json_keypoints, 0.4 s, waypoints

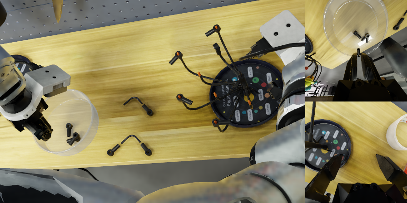R 332 -162 16, 42 24 -87, 59 -80 7, 82. L 203 251 57, -17 9 -98, -53 -85 1, 9. Camera -15 -215 697, 37 37 -85, 15 -93 -33
{"right": {"points": [281.5, -190.9, 121.1, 302.1, -121.1, 12.9, 362.5, -202.7, 19.6]}, "left": {"points": [223.1, 240.6, 174.9, 195.2, 239.1, 57.3, 210.6, 263.6, 56.9]}}

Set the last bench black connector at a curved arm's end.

{"right": {"points": [280.2, -190.8, 120.1, 300.2, -122.5, 10.9, 359.9, -204.6, 17.8]}, "left": {"points": [255.5, 163.2, 194.2, 237.9, 177.3, 75.8, 251.6, 194.8, 77.9]}}
